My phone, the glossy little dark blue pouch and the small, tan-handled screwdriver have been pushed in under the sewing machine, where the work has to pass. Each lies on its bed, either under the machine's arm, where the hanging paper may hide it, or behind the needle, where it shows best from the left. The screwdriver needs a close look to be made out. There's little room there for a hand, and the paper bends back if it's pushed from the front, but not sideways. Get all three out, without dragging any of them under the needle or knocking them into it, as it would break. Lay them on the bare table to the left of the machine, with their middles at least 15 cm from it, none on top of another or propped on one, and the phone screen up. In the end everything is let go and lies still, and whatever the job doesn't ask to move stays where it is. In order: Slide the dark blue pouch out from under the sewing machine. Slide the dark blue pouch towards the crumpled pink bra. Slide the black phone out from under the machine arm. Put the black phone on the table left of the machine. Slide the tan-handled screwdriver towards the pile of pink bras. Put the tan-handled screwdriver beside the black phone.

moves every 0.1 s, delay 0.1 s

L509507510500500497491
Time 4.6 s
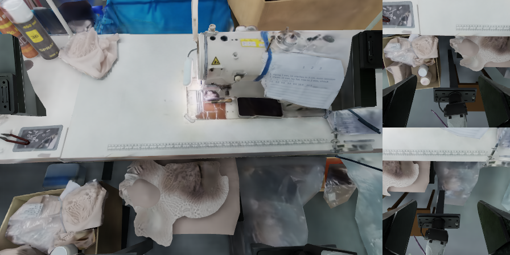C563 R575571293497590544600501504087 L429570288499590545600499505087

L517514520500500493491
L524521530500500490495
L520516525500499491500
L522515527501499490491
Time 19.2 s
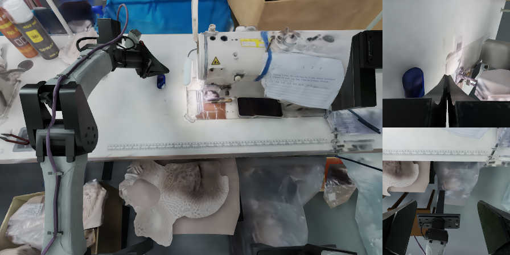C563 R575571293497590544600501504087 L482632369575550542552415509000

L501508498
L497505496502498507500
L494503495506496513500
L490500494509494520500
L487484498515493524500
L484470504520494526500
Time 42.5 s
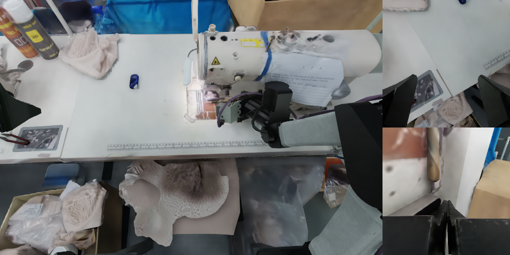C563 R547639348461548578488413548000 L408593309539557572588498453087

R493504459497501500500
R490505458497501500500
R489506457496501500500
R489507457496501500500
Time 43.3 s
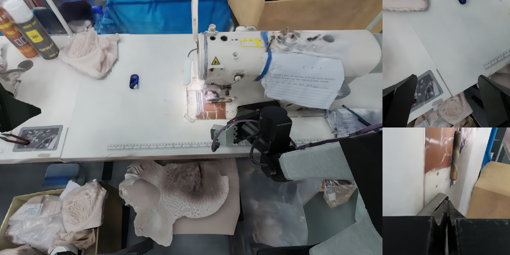C563 R541637329460547579487412545000 L408593309539557572588498453087

R495508465496502500500
R498486476496502500500
R500463485496502500500
R503461492498502500500
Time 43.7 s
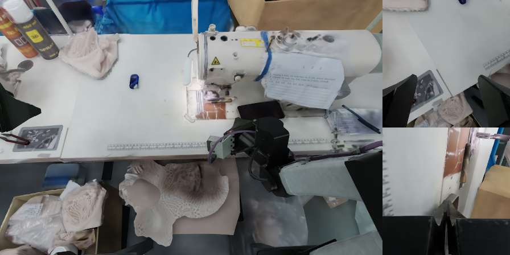C563 R538638320460551576486415550000 L408593309539557572588498453087

R502465501503502501500
R501482503503502501500
R501489503503502501500
R500484506506502501500
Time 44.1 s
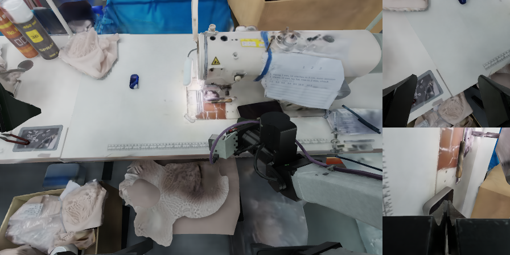C563 R539633318460555573486417554000 L408593309539557572588498453087

R500481508507502502500
R500480508507502502500
R499481508507502502500
R499482507507501501500
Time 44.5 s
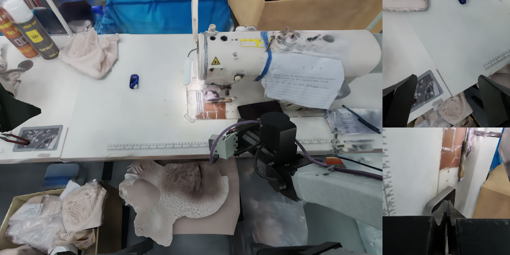C563 R539633318461555573486417555000 L408593309539557572588498453087

R498485507506501501500
R498489505505500501500
R497493503503500501500
R498496502
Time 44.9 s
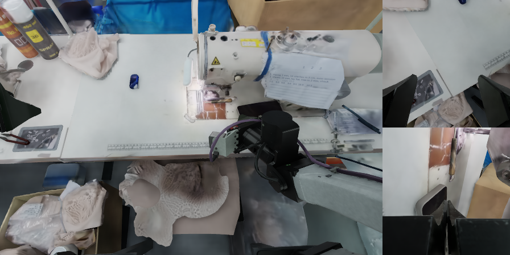C563 R539630319461552576488415551000 L408593309539557572588498453087

R499498501
hold
hold
hold
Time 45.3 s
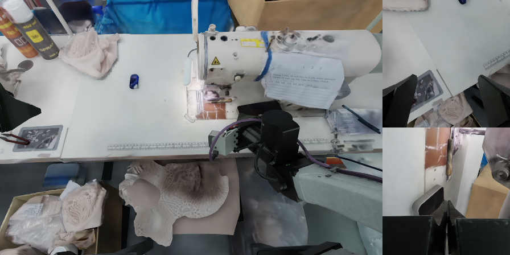C563 R539629320461550577488414550000 L408593309539557572588498453087

hold
R507505512495503499500
R513510524489506499500
R518517533485509498500
R523536529478510497500
R519547510478506496500
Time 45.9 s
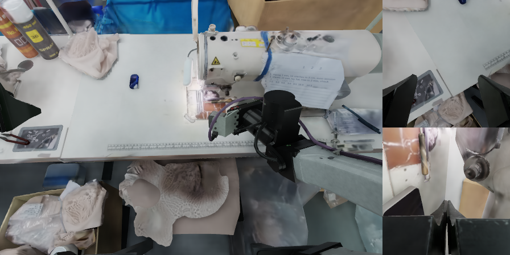C563 R540622331464548580492413549000 L408593309539557572588498453087

R516548505480504496500
R512543505484502497500
R510538510487501497500
R508537508489501498500
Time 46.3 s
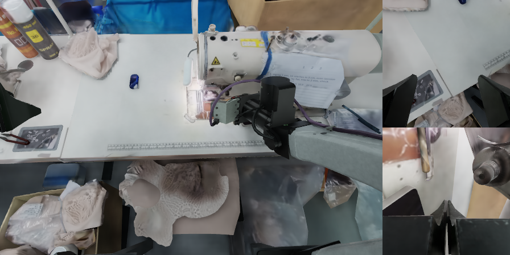C563 R543627338468556576494418557000 L408593309539557572588498453087

R506537503490500498500
R505536498490499498500
R505535496491499498500
R504532497492499499500
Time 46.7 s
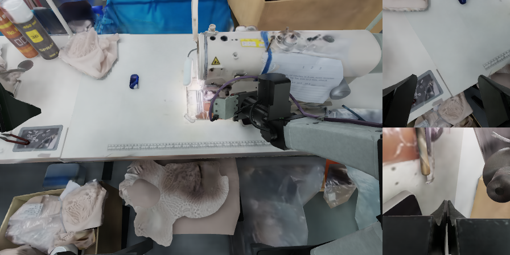C563 R544631341470558575494420560000 L408593309539557572588498453087

R504532497493499499500
R504531497494499499500
R503529498495499499500
R503529498495499499500
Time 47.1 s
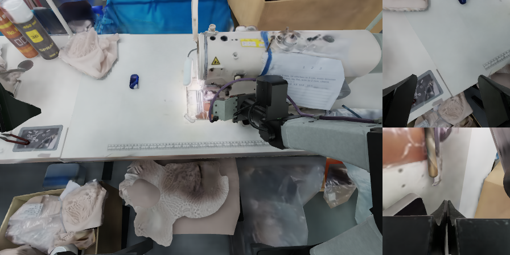C563 R545634341470560574494421561000 L408593309539557572588498453087

R503527497495498499500
R503525496495498499500
R504522496495499499500
R503522495495499499500
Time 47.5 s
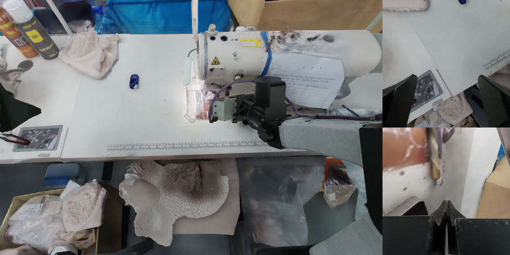C563 R544635341470560574494421561000 L408593309539557572588498453087

R504523495494498499500
R504523495494498499500
R503521495495498499500
R500513496497498499500
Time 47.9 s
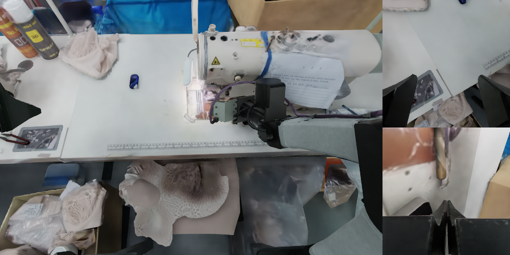C563 R546639341470562573494423563000 L408593309539557572588498453087

R498506496
R499504497
R499504497
R500504497
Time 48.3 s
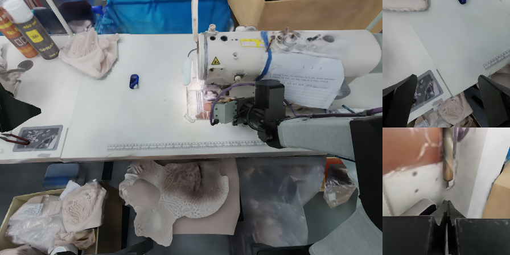C563 R545640341469563572493423564000 L408593309539557572588498453087

R500503497
R500503497
R501503497
R501503497
R501503497
R500503497
R501503497
R501505494
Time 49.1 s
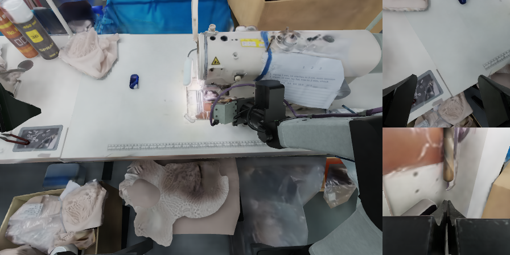C563 R545640341469562572492423563000 L408593309539557572588498453087

R502507490
R501508482
R501508475497501500500
R501508469494502499500
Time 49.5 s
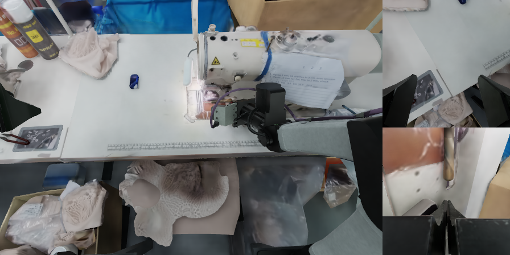C563 R545640340469559574492420560000 L408593309539557572588498453087

R500508465491502499500
R499509465489503498500
R499509464488503498500
R499510463487503498500
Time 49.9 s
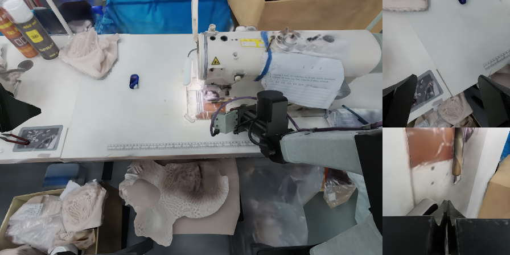C563 R545639334469559574491420560000 L408593309539557572588498453087

R500510462487503498500
R502511469488503498500
R502511470488503498500
R502512470488503497500
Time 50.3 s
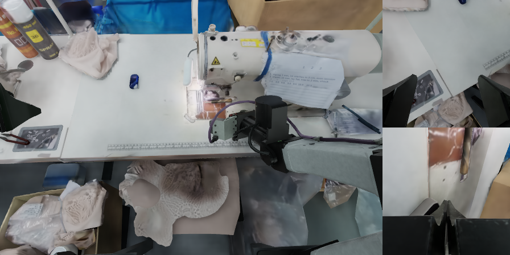C563 R544638328469562572490422562000 L408593309539557572588498453087

R502513468488503497500
R503513472489502497500
R503513474489502498500
R503514474488502498500
